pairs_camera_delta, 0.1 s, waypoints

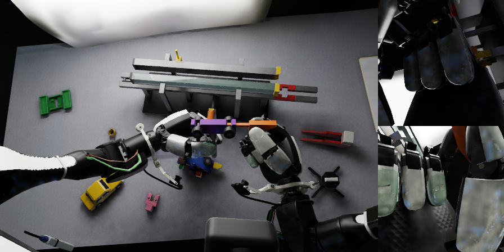R 131 2 635, -7 -80 -60, -9 60 -79, 14, tips 48 92 67, 50 53 72, 23 76 8, 36 74 -7, 49 74 -22. L 54 37 668, 68 -13 -72, 57 -53 63, 10, tips 27 -96 61, 26 -60 64, 13 -81 2, 28 -79 -10, 44 -78 -23. Camera 852, -11 -29 -95

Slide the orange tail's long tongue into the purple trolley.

R: position x=-8 y=+0 z=+1 rotation rx=+0.2 ry=-0.3 rz=-0.9 grip=-14 thumb thumb_x=+0 thumb_y=+0 thumb_z=+0 index index_x=+0 index_y=+0 index_z=+0 | L: position x=+1 y=+2 z=-1 rotation rx=-0.2 ry=+0.4 rz=-0.1 grip=-10 thumb thumb_x=+0 thumb_y=+0 thumb_z=+0 index index_x=+0 index_y=+0 index_z=+0 ring ring_x=+0 ring_y=+0 ring_z=+0
